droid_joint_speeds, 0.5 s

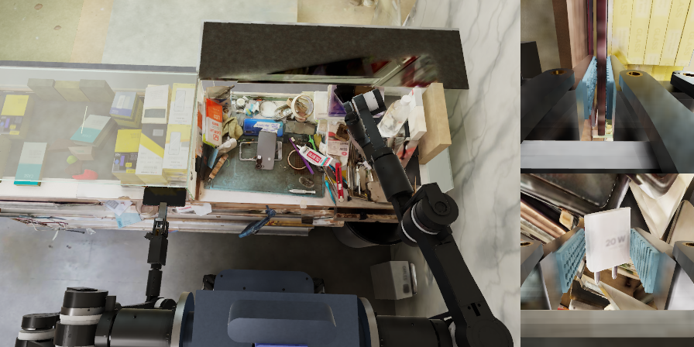R joints -10 105 2 64 92 74, 550 -365 91, -10 -43 -90, -84 -44 31, 39. L joints 85 42 -83 -93 -85 -55, 378 386 13, 100 -1 -2, 2 0 100, 8. Camera 79 39 1330, 32 0 -95, 3 -100 1

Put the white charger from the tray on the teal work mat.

[0.03, -0.05, -0.08, 0.01, 0.04, 0.01, 1.00, 0.00, 0.00, 0.00, 0.00, 0.00, 0.00, 0.63]
